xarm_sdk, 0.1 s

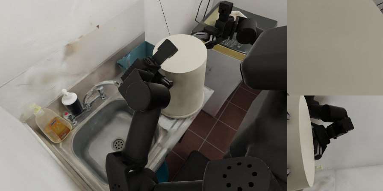R 351 -243 472, 24 97 6, 97 -23 -13, 70. L 390 -54 416, 4 -76 -65, -95 17 -26, 107. Camera 142 368 933, 37 -45 -81, -78 -63 -1
right.set_servo_cartesian([350.7, -243.3, 472.5, -65.5, -82.0, -38.0])
right.set_gripper_position(560)
left.set_servo_cartesian([390.3, -53.6, 416.2, -158.3, -45.7, -116.1])
left.set_gripper_position(850)

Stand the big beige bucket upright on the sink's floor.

right.set_servo_cartesian([349.6, -240.1, 476.8, -68.5, -82.7, -34.5])
right.set_gripper_position(475)
left.set_servo_cartesian([388.2, -55.5, 416.9, -157.7, -46.8, -117.0])
left.set_gripper_position(849)
